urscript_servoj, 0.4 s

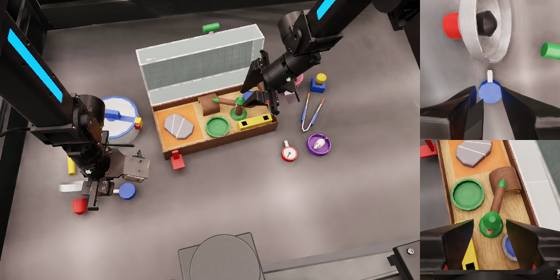R joints -1 163 95 -13 -37 104, 452 -153 101, 13 59 -80, 98 -20 1, 41. L joints -10 153 69 -6 -1 95, 328 198 60, -2 2 -100, 97 -24 -2, 30. Camera 32 38 713, 47 -11 -88, -24 -97 0
servoj([-0.0218, 2.8429, 1.6606, -0.2203, -0.6504, 1.8084]) # right
rq_move(132) # right
servoj([-0.1739, 2.6672, 1.2022, -0.0962, -0.0238, 1.6513]) # left
rq_move(165) # left

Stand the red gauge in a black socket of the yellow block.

servoj([-0.0311, 2.5996, 1.3737, -0.1292, -0.5369, 1.7196]) # right
rq_move(97) # right
rq_move(162) # left
